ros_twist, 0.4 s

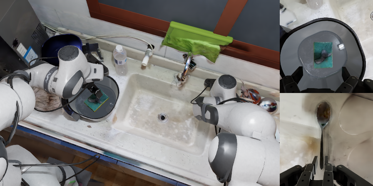R 577 -293 11, 5 -10 -99, 21 -97 11, 19. L 419 290 163, 3 -3 -100, -42 -91 2, 86. Camera 87 -59 1193, 35 12 -93, 32 -95 0

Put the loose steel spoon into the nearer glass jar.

right_twist: {linear: {x: -0.008, y: -0.001, z: 0.009}, angular: {x: 0.00, y: 0.00, z: 0.00}}
right_gripper: {position: 0.019}
left_twist: {linear: {x: 0.002, y: -0.005, z: 0.009}, angular: {x: -0.04, y: 0.00, z: -0.03}}
left_gripper: {position: 0.086}
